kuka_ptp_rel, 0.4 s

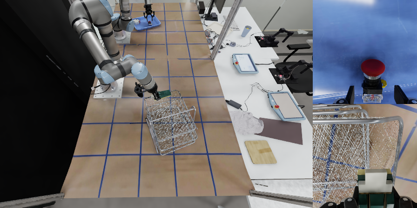R joints 35 -96 117 -117 -71 109, 441 -612 220, 32 10 -94, -30 96 0, 46. L joints -28 -99 -123 -63 77 -39, 351 621 57, 7 -33 -94, 98 21 0, 60. Camera 431 -1117 1005, 0 49 -87, 100 -1 -1

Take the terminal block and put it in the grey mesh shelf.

R: PTP_REL {A1 -0.01, A2 1.25, A3 2.16, A4 -3.40, A5 0.00, A6 -0.01}
R: GRIP(5.5)
L: PTP_REL {A1 -0.01, A2 -1.78, A3 -0.96, A4 2.75, A5 -0.02, A6 -0.04}
